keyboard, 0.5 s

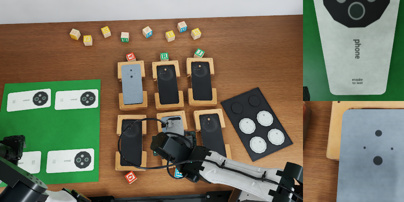R 67 851 203, -15 80 59, 99 7 15, 94. L -432 866 122, 2 100 -1, -8 1 100, 92. Camera 916, 0 93 36, 100 0 0

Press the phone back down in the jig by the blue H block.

R> f1 w30 k3 l1 x43 L> x1
